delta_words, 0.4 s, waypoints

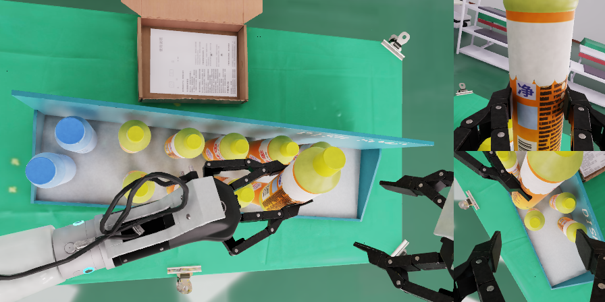R 280 386 -60, -26 96 12, 46 1 89, 72. L 228 479 -29, 97 0 25, 24 -28 -93, 45. Camera 889, 26 96 3, 96 -26 0

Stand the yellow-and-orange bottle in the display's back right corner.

R left 2 up 5 cw 1 tipright 1 open 1 L right 2 up 1 tipaway 16 tipleft 4 close 13
